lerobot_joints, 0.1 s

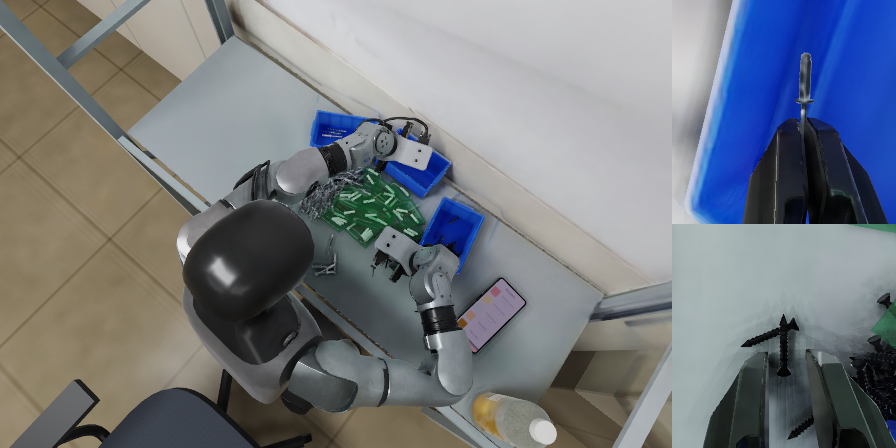R joints -62 -57 50 -12 11 38 70, 259 -96 12, -5 38 -92, 99 11 0, 15. L joints -97 15 -89 74 -40 20 -38, 463 43 31, 52 -26 -81, -84 -31 -44, 2. Camera 30 -128 881, 23 20 -95, 67 -74 0
{"right_j1.pos": -62.4, "right_j2.pos": -56.8, "right_j3.pos": 50.2, "right_j4.pos": -12.3, "right_j5.pos": 10.9, "right_j6.pos": 38.1, "right_j7.pos": 70.0, "right_grip.pos": 19, "left_j1.pos": -97.0, "left_j2.pos": 15.0, "left_j3.pos": -89.3, "left_j4.pos": 74.3, "left_j5.pos": -39.7, "left_j6.pos": 20.3, "left_j7.pos": -38.2, "left_grip.pos": 2}

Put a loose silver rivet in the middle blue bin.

{"right_j1.pos": -62.1, "right_j2.pos": -56.6, "right_j3.pos": 50.5, "right_j4.pos": -12.2, "right_j5.pos": 10.8, "right_j6.pos": 38.3, "right_j7.pos": 69.9, "right_grip.pos": 18, "left_j1.pos": -97.1, "left_j2.pos": 14.5, "left_j3.pos": -89.5, "left_j4.pos": 75.4, "left_j5.pos": -39.5, "left_j6.pos": 19.8, "left_j7.pos": -38.9, "left_grip.pos": 0}
